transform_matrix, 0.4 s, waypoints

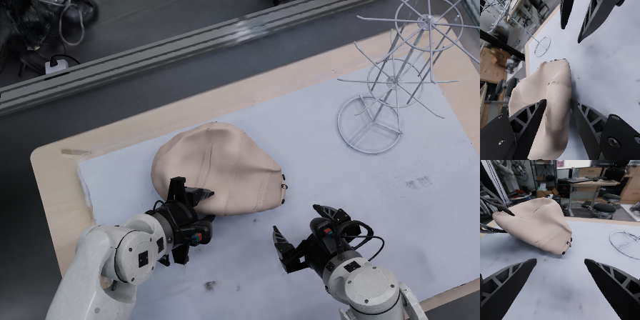R 352 -194 109, 80 13 -59, 15 -99 -1, 82. L 434 -51 125, 29 -64 -71, -78 27 -56, 39. Camera 101 10 1154, 36 -13 -93, -35 -94 0
right matrix: 0.580 0.151 0.800 0.352 0.080 -0.988 0.129 -0.194 0.811 -0.010 -0.585 0.109; gripper: 0.082
left matrix: -0.557 -0.778 0.290 0.434 -0.717 0.275 -0.641 -0.051 0.420 -0.565 -0.711 0.125; gripper: 0.039

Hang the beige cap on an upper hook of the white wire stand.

left matrix: -0.566 -0.770 0.295 0.421 -0.711 0.275 -0.647 -0.076 0.417 -0.576 -0.703 0.224; gripper: 0.000
